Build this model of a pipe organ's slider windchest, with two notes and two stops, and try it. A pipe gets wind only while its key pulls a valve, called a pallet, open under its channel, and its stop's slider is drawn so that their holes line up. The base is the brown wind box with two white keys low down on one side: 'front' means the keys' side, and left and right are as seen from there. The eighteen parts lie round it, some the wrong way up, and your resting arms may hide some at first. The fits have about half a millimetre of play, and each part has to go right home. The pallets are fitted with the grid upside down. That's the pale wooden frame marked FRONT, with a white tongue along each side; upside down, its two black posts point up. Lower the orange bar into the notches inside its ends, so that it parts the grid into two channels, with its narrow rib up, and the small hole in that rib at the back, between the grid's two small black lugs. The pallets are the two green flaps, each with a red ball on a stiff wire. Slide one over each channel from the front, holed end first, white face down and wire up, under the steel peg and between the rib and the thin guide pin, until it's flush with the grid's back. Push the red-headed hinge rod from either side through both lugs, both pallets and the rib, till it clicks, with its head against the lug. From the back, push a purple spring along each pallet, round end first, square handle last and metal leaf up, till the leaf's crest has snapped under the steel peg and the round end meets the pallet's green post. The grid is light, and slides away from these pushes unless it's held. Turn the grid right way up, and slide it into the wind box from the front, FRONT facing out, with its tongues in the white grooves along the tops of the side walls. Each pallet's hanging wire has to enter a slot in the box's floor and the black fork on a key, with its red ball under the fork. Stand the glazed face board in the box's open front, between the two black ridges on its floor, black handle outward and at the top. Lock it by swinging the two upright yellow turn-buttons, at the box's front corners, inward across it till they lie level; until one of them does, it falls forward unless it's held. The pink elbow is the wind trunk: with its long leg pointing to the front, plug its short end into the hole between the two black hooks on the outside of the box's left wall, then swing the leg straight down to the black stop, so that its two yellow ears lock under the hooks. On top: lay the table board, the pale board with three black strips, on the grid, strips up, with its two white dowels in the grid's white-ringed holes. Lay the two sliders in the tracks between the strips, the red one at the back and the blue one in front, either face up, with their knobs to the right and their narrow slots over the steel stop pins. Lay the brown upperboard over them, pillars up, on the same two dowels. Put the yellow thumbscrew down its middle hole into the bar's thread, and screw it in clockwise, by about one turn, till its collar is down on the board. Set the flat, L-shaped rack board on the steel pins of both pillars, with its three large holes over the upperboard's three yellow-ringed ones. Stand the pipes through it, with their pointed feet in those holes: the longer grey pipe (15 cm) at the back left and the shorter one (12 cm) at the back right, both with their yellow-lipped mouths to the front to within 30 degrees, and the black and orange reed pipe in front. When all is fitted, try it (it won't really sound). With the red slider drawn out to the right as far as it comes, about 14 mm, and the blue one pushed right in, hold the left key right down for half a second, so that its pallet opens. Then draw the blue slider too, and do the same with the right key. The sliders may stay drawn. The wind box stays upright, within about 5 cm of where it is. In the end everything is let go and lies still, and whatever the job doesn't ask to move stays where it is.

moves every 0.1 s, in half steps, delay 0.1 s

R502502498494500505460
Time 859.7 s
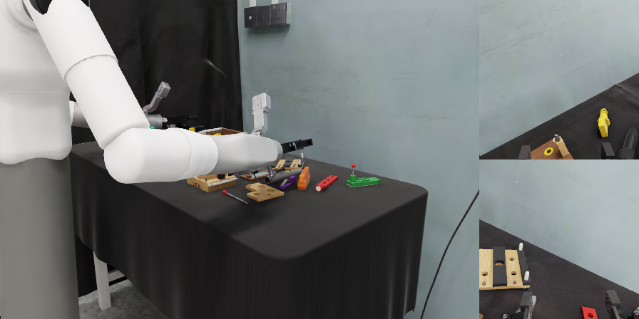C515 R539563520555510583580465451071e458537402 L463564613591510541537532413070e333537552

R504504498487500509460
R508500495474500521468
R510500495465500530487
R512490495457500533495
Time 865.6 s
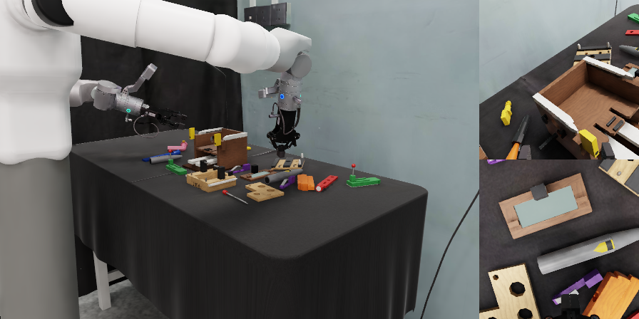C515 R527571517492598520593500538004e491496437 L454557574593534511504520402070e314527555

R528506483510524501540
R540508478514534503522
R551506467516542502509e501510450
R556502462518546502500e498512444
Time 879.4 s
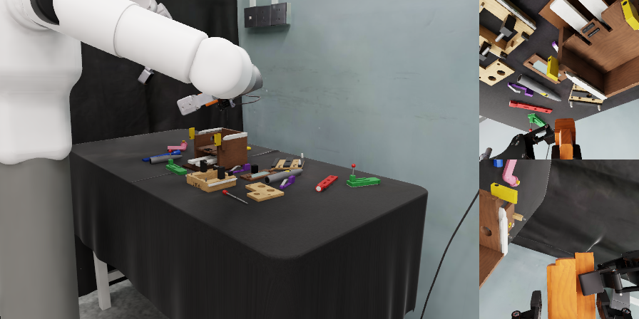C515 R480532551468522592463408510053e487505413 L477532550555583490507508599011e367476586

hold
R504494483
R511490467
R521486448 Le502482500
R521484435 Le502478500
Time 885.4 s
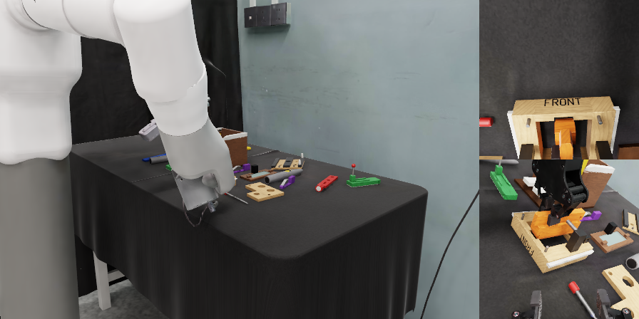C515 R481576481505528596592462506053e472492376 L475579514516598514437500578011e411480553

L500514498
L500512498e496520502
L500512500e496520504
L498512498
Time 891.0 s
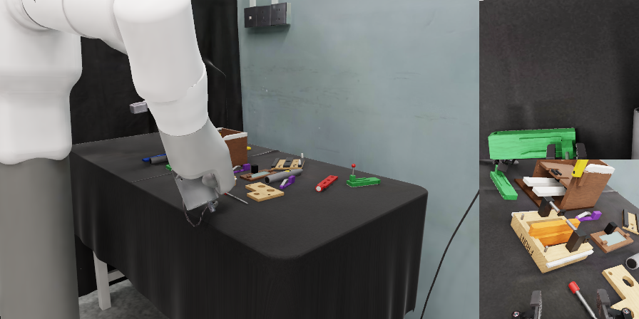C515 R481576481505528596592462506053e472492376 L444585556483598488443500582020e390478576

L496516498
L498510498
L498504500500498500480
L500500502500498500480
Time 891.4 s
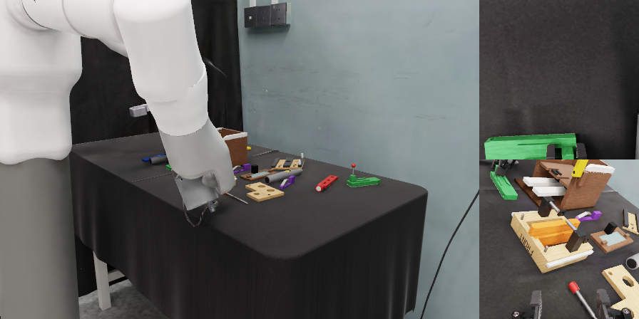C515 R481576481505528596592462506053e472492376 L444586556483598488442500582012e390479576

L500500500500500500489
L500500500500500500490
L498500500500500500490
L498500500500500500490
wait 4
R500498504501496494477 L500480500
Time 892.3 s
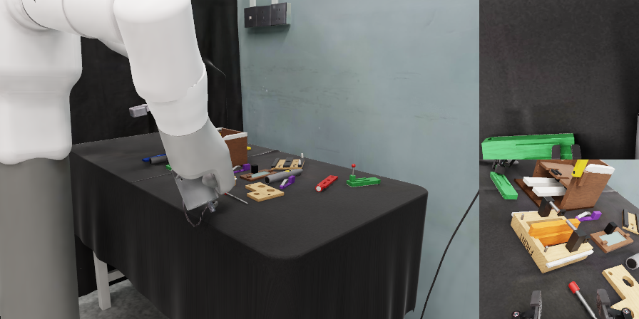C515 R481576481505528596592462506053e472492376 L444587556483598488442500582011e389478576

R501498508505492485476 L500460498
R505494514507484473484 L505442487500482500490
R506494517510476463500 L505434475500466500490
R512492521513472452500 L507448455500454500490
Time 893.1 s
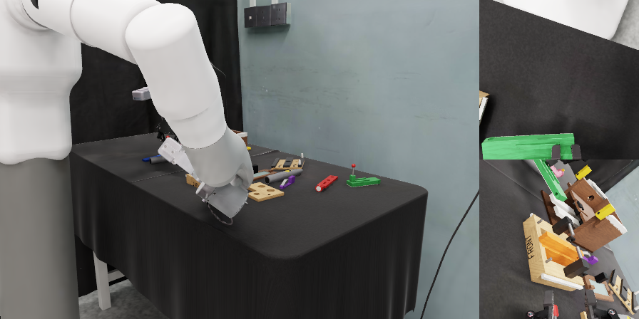C515 R482575486482517597551418524030e474499381 L445572538491598480408500539011e387469577

R512490521515470448500 L498500418500456500490
R514490521515468448500 L500500418500458500490
R516488520515468446500 L495502416500456502490
R516486522517468446500 L495502414498456500490
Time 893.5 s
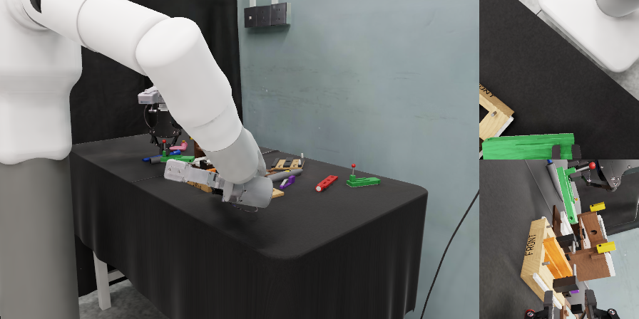C515 R483574490466517592511403522030e477503386 L445572523498598480400499504011e389470576

R514484521517468446500 L493504412498456500490
R514486523516468444500 L493506416498456502490
R516484522516468444500 L493506414498458502490
R514482523517466446500 L496510420498456500490
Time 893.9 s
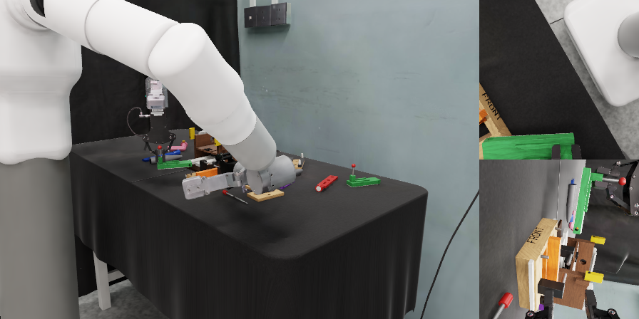C515 R484573492453523585473404511030e479504390 L445573510504598481403499474011e391478574

R514482523516466444500 L498512420496456500490
R514482523516468444500 L506518439494460503490
R514482523517466446500 L513522454494464503490
R512482523517466446500 L523520492500474500490
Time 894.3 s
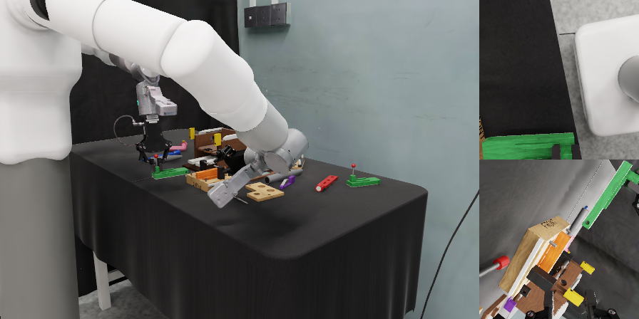C515 R487570496444537574434426486030e483502395 L447577497511598483419498442011e393494570

R512484523516466444500 L521518504500486500490
R508486519516466444500 L513510505500492500490e512476497
R506486521517466446500 L504502500e518458498
R506490521515466446500 L505498506
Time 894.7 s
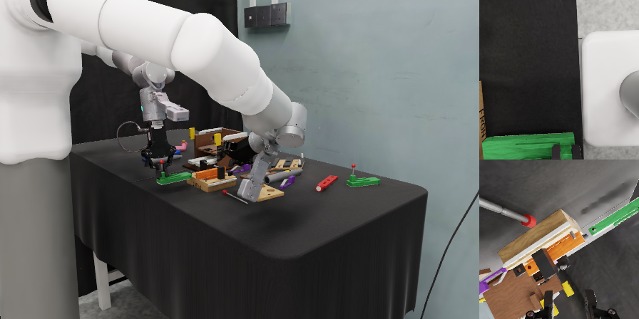C515 R489569500445552565417460461030e485499398 L449579497511598483423498437011e396493569

R506494521515466446500
R502500522513472454500 Le514466497
R496506521510476463500 Le517456494
R493510515507484473500 L505498506
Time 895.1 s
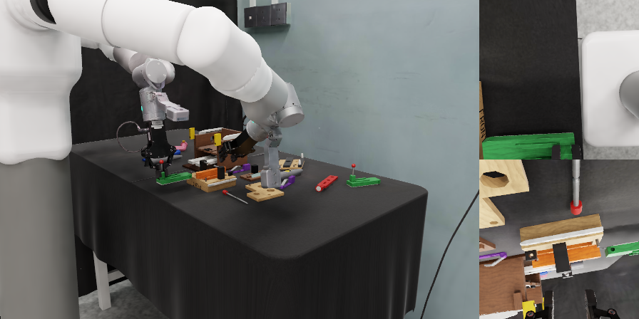C515 R489570504451565559419493441030e486497400 L449579497512598483422499437011e398488568

R493510513506490483500
R496508504503494492500 Le512468495
Re504492504 Le512468495
L503500506
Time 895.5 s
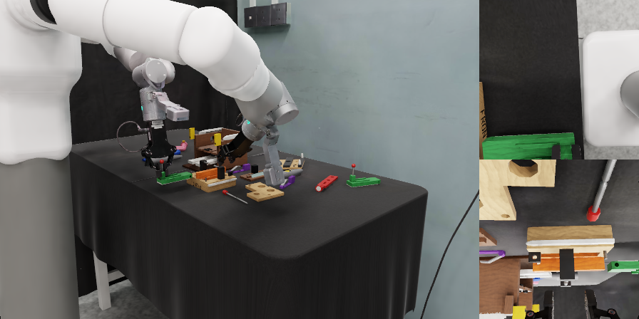C515 R488571505453567558422500437030e487497401 L449579497512598484422499437011e399485568

R502496502
R502496502
hold
hold
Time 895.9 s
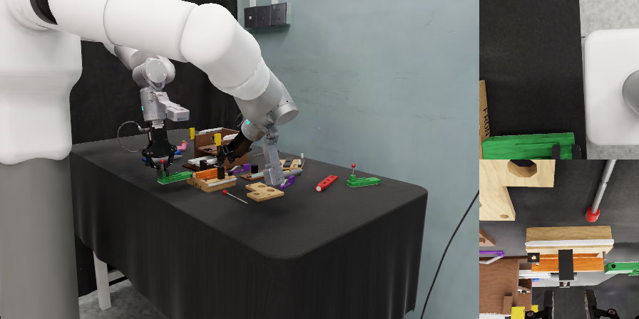C515 R488571505453567558422500437030e487496401 L449579497512598484422499437011e399483567

hold
hold
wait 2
R493512509
R488526517
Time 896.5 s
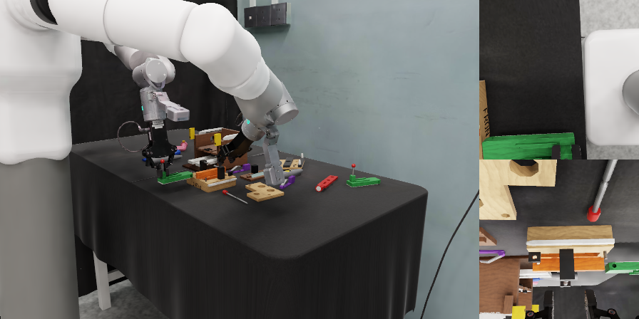C515 R489571505454567559422501437030e487496401 L449579497512598484422499437011e400483567

R487522511
R489522507
R493522509e508492519
R489522507e510490519
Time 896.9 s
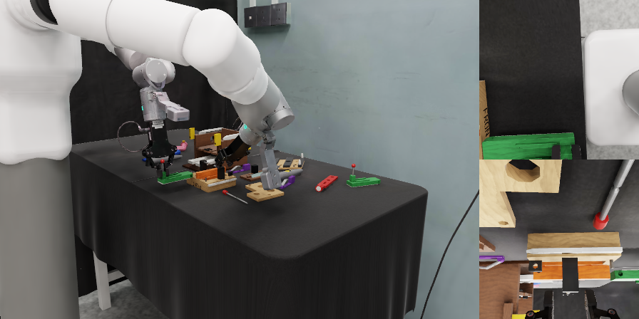C515 R486576508453566559422501437030e487498404 L449579497512598484422499437011e400483567

R495516507
R495514509
R495514509
R492516505
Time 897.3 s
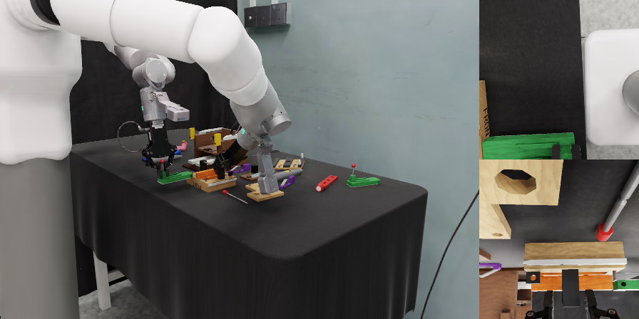C515 R486578510454566559422501437030e488497406 L449579497512598484422499437011e400483567

R492516505e506492516
R492516505e508488517
R498508502498500500470
R500502502498500500470
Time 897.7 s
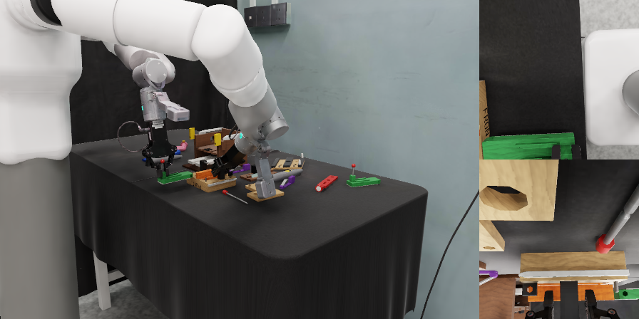C515 R484580511453566559422501437024e489496408 L449579497512598484422499437011e400483567

R500502500500500500482
R500502500500500500485
R500502500500500500485
R500500500500500500485
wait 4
L498500504498502498490
L497500506
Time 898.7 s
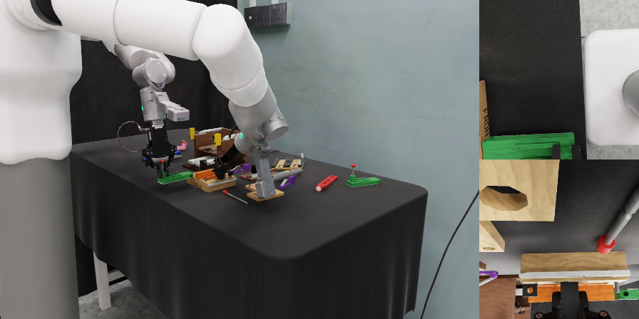C515 R484580511453566558422500437016e489496409 L449579497512598483422499437011e400482567

L497502508
L503500506e506470497
L507500507e509466493
L514498515
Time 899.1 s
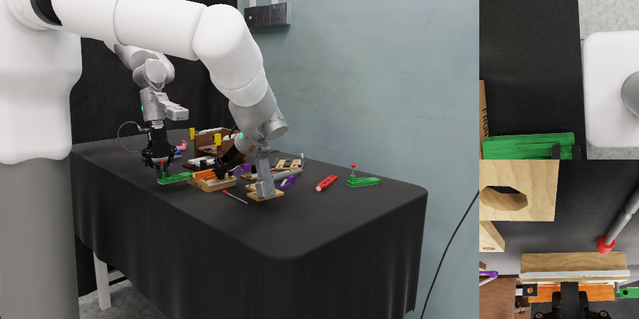C515 R484580511453566559422500437016e489496409 L450579498512598482422498437011e400480568

L507500509
L509500507
L509502507
L509500507e504484496
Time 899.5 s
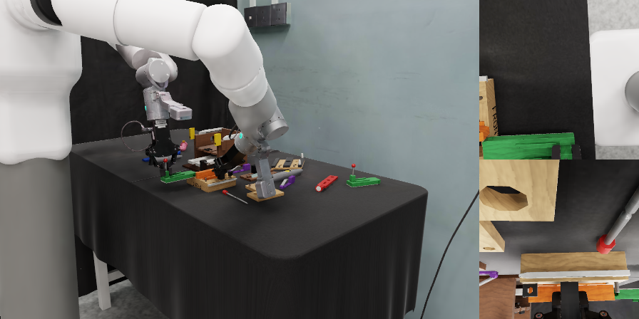C515 R484580511453566559422500437016e489496409 L451579500512598482422498438011e400478567

L507500507e504482496
L511500509
L509500507
L509500507
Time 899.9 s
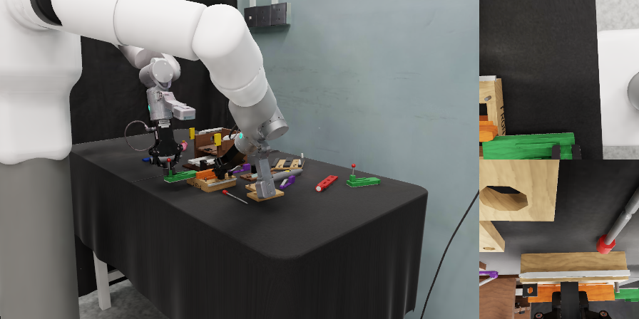C515 R484580511453566559422500437016e489496409 L453579501512598482422498437011e401476566

L509500507
L511500509
L511500509
L511500509
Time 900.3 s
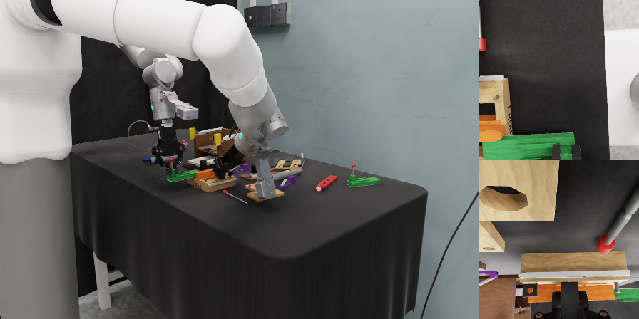C515 R484580511453566559422500437016e489496409 L455579503512598482422498437011e401475566

L511500507
L511500509
L511500509
L511500509
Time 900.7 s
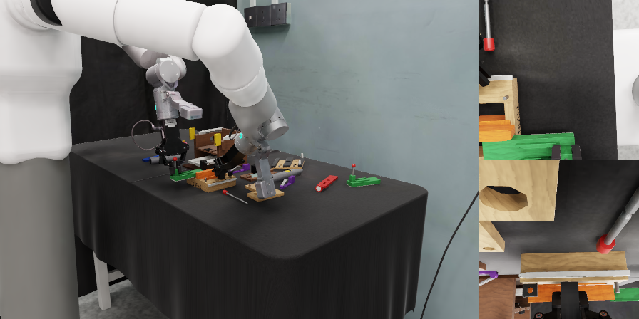C515 R484580511453566559422500437016e489496409 L457579505512598482422499437011e402474565

L511500509
L511500509
L511500509
L511500509
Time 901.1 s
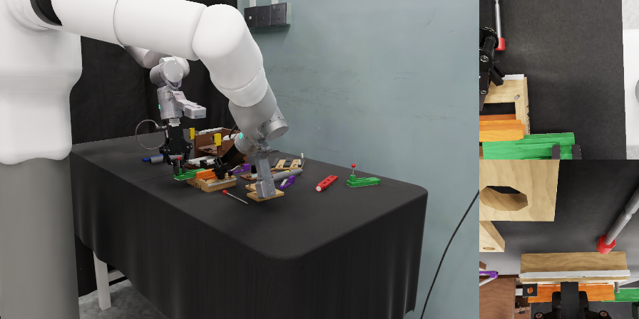C515 R484580511453566559422500437016e489496409 L459579506512598482422498437011e402474565

L511500509
L511500509
L511500509e496508504
L511500509e496510504
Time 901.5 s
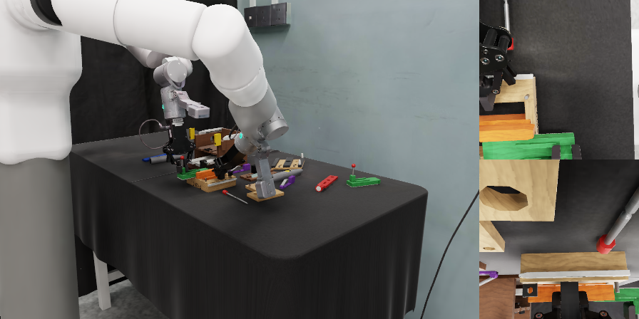C515 R484580511453566559422500437016e489496409 L461579508512598483422499438011e402474565

L509500505
L511500507
L511500509
L511500507
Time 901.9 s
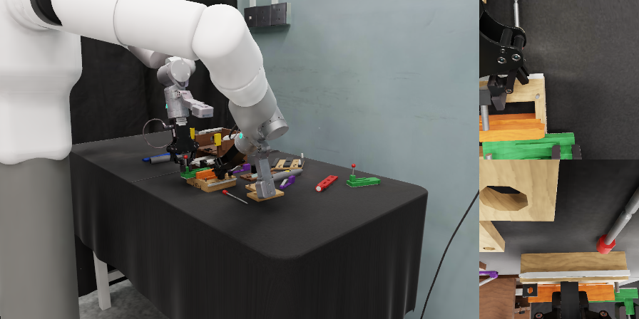C515 R484580511453566559422500437016e489496409 L463579510512598482422498437011e402475565

L511500509
L511500509
L511500509
L511500509e496510504
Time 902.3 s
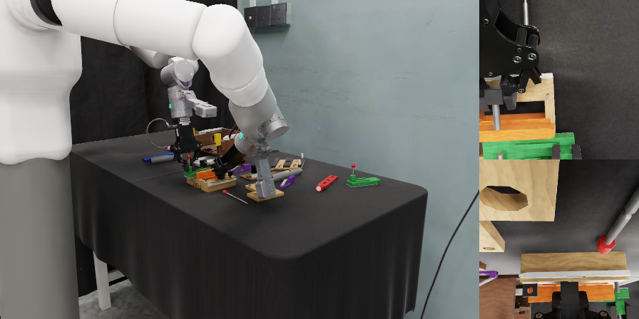C515 R484580511453566559422500437016e489496409 L465579511512598482422498437011e403475564

L511500509e496512504
L509502505
L509502505
L509502505
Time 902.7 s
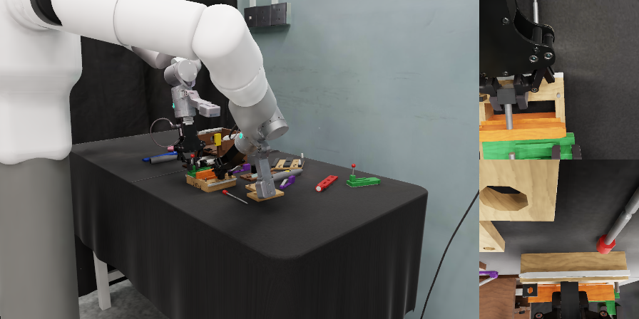C515 R484580511453566559422500437016e489496409 L467579513512598483422499437011e403476564

L509502505
L509502507
L504502504
Le494508505
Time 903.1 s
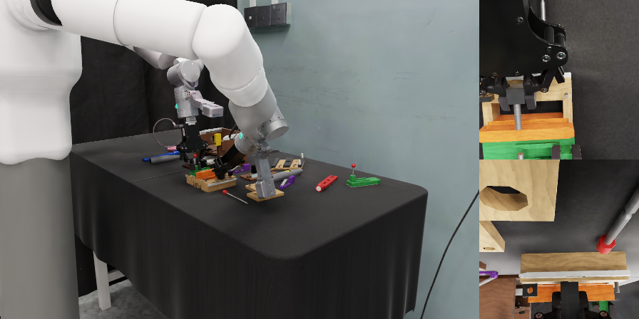C515 R484580511453566559422500437016e489496409 L469580514512598483422499437011e403476564

Le495508507
hold
hold
hold
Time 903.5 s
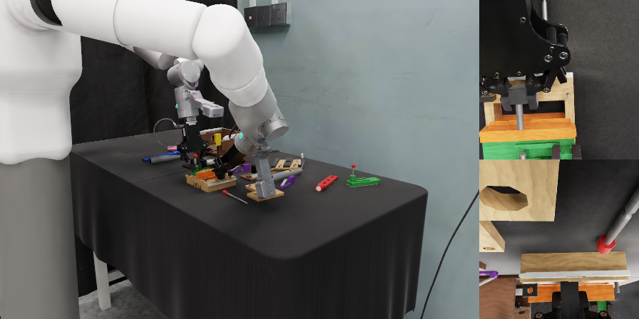C515 R484580511453566559422500437016e489496409 L469580514512598483422499438011e403477564

R500500500500500500514 L500500500498500500514
R500500500500500500510 L500498500500500500510
R500500500500500500508 L502498500502500500508
L500500500
hold
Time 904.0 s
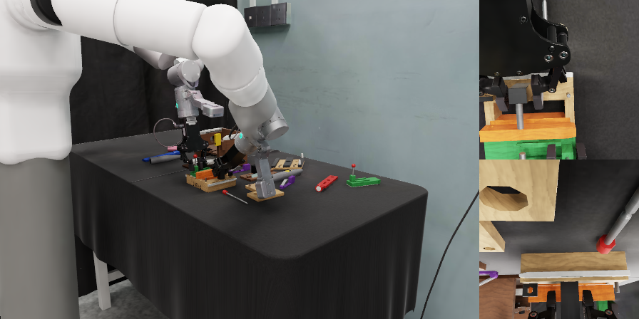C515 R484580511453566558422500437025e489496408 L469580514512598483422499437020e403476564

hold
R505484493 L498488502
R512468485 L498476504
R524444477502504500500 L499460508
R529432471502508500500e496456458 L497452508
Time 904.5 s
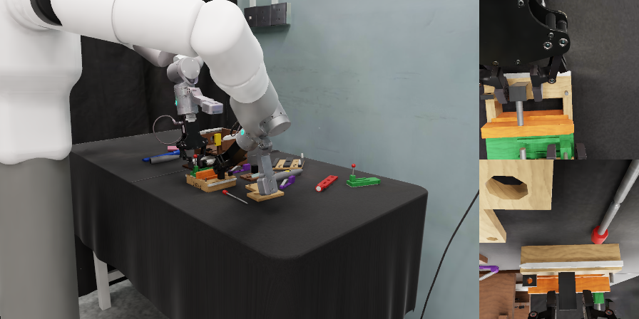C515 R486575508454566559422500438025e489493404 L468576515512598483422499438020e402474565

R554440478500530500500e488458447 L497456508
R575456484500550498500 L497464508
R590480495502562500500 L499480506
R601496504502566500500 L500492502
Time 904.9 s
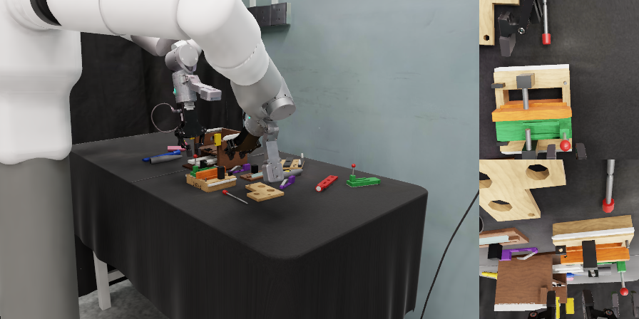C515 R501566505475566571406501467025e486488396 L468569516512598483422499438020e400470566

R603508507500566502500
R604510509500566502500
R606510509500566500500
R604508511500566500500
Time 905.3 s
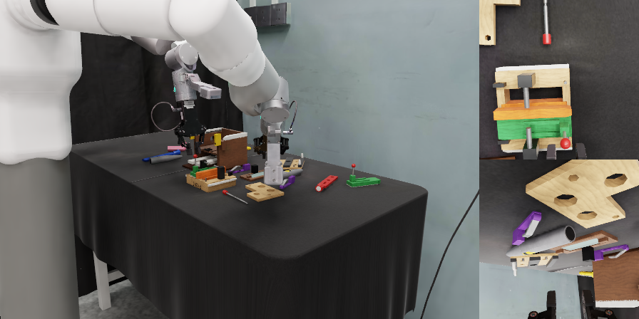C515 R525568506513566574401501517025e485489394 L468569516512598483422499438020e400470566

R604504511500566502500
R602502512500566502500
R602500512500566502500
R600498512500566502500
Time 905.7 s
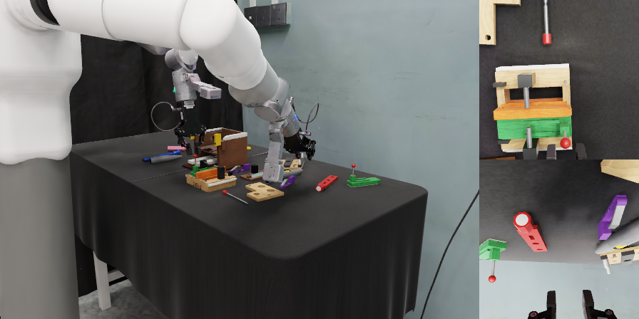C515 R548568507547566558422500562025e488493403 L468569516512598483422499438020e400470567

R594500512500562500500
R588504513502558500500
R572516513502550502500e503542584 Le502488496
R556522512500540502500e496538583 Le502488496
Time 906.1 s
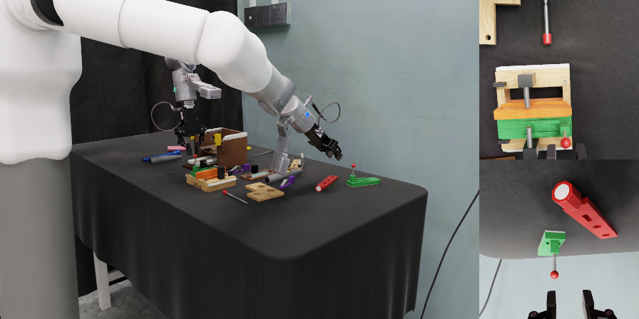C515 R565568508566566536451500587025e490498416 L468569516512598483422499437020e400470566

R535530510500528502500
R523528510500518500500
R511518505500510500500
R500508504
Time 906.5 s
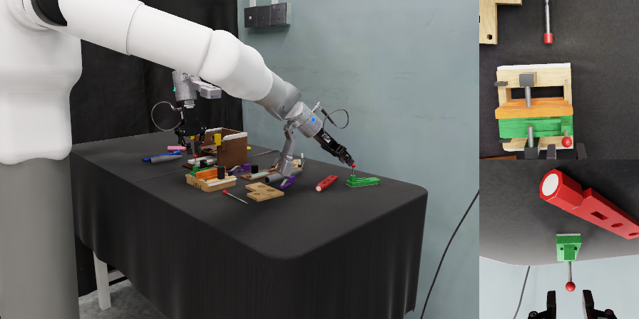C515 R572573510571566524468500595025e489504428 L468569516512598483422499438020e400468566

hold
hold
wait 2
R506514503
R515526507
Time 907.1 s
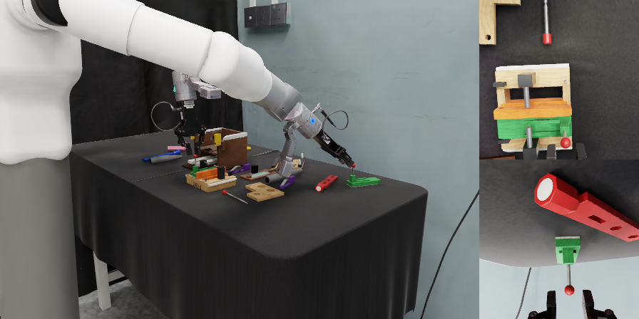C515 R573574510571566523469499595025e489505430 L468569516512598483422499438020e401468566

R519532508
R517532508
R515526507
R511522505
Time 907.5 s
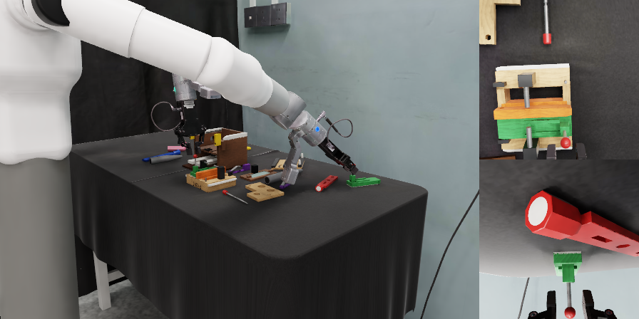C515 R576580512571566523469499595025e487507436 L468569516512598483422499438020e401468566

R508516503
R506514503
R506510501
R506510501
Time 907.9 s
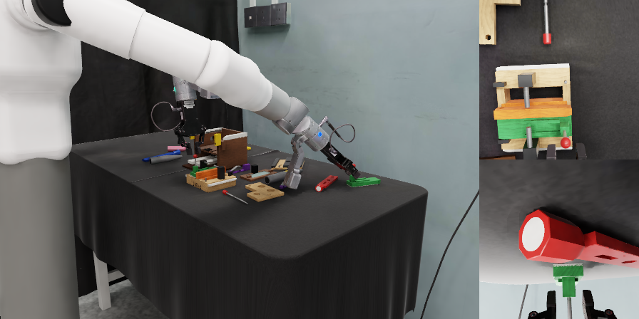C515 R578583512571566523470499595025e486508439 L468569516512598483422499438020e401468566

R506512503
R506514503
R502508502
R500504500500498500475
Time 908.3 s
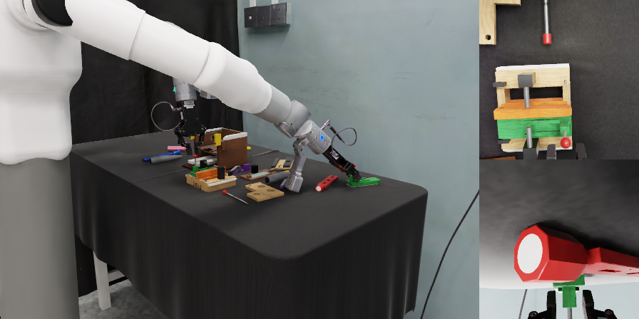C515 R579585513571566523470499595025e485508442 L468569516512598483422499438020e401468566

R500500500500498500475
R502500500500498500486
R502500500500500498490
R502500498498500498490
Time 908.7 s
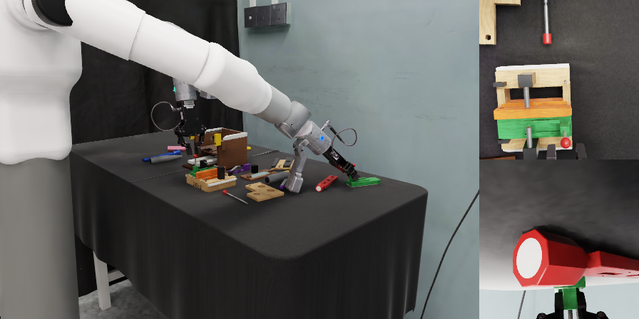C515 R579585513571566524469499595012e485509442 L468569516512598483422499438020e401468566

R500500500498500500490
hold
hold
hold
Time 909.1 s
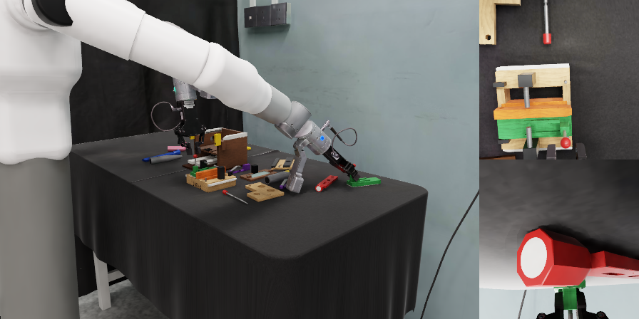C515 R579585513571566523469500595012e486508441 L468569516512598483422499438020e401468566

hold
R500482500
R500464500
R484444482502494500490
R466436463502490500490
R443464432500488500490
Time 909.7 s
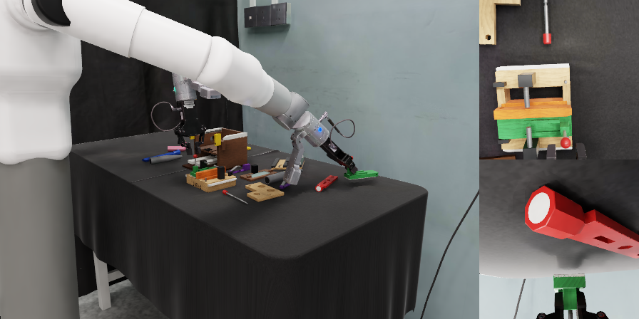C515 R576578511570567525466500594012e488505433 L468569516512598483422499438020e401468566

R421488420502484500490
R412510409500484500490
R416512408498486500490
R412508409498486500490
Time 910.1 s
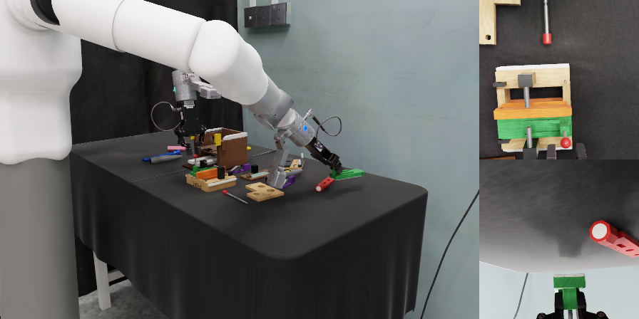C515 R559576493567566534456499590012e486499404 L468569516512598483422499438020e401468566

R410504407500486500490
R408502405500486500490
R410498405498486500490
R412496407498484502490
